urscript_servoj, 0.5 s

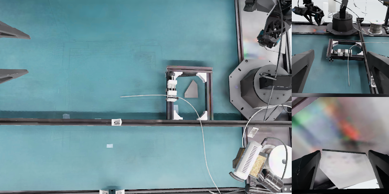R joints -91 -14 58 -10 50 -52, 181 -502 53, -9 -14 -99, 84 -54 0, 59. L joints 0 -55 70 -1 -12 1, 4 184 299, 2 -100 -4, -100 -2 1, 64. Camera -162 3 810, 16 -13 -98, 0 -99 13
servoj([-1.5898, -0.2359, 1.0200, -0.1723, 0.8759, -0.9085]) # right
rq_move(18) # right
servoj([0.0037, -0.9681, 1.2138, -0.0234, -0.2176, 0.0188]) # left
rq_move(0) # left

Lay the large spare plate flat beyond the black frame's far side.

servoj([-1.2720, -0.1632, 0.8474, -0.0212, 1.0619, -0.2164]) # right
rq_move(110) # right
